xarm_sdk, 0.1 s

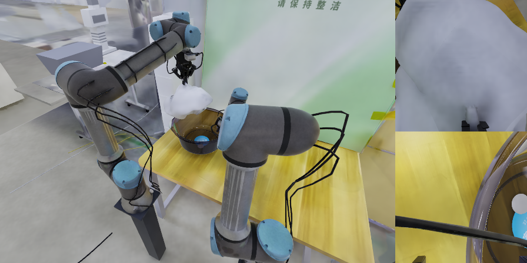R 484 32 152, 7 20 -98, 33 92 21, 87. L 499 284 434, 0 0 -100, -82 58 0, 9. Camera -330 -189 886, 69 33 -64, 43 -90 -1
right.set_servo_cartesian([483.9, 32.4, 151.9, 167.9, -0.2, 160.1])
right.set_gripper_position(848)
left.set_servo_cartesian([499.2, 283.6, 433.7, 179.8, -0.3, -125.1])
left.set_gripper_position(89)

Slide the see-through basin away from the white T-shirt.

right.set_servo_cartesian([483.5, 33.8, 146.6, 167.9, -0.2, 160.1])
right.set_gripper_position(849)
left.set_servo_cartesian([499.2, 283.6, 433.5, 179.9, -0.2, -125.1])
left.set_gripper_position(0)
